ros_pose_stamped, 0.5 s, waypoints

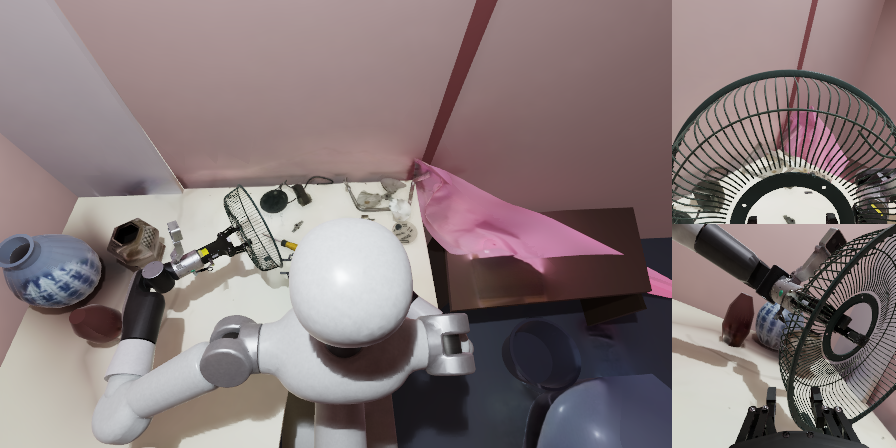R 282 157 173, -1 99 15, 93 -5 37, 33. L 357 281 247, 53 -85 -7, -82 -53 24, 66. Camera -111 21 1206, 46 -2 -89, -3 -100 1
right_pose: {position: {x: 0.2824, y: 0.1568, z: 0.1734}, orientation: {x: -0.362, y: -0.542, z: -0.627, w: 0.426}}
right_gripper: {position: 0.0330}
left_pose: {position: {x: 0.3572, y: 0.2808, z: 0.2475}, orientation: {x: 0.678, y: -0.277, z: 0.551, w: 0.399}}
left_gripper: {position: 0.0656}

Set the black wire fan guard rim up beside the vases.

right_pose: {position: {x: 0.2809, y: 0.1779, z: 0.1786}, orientation: {x: -0.359, y: -0.543, z: -0.629, w: 0.425}}
right_gripper: {position: 0.0000}
left_pose: {position: {x: 0.3571, y: 0.2807, z: 0.2479}, orientation: {x: 0.678, y: -0.277, z: 0.551, w: 0.400}}
left_gripper: {position: 0.0694}
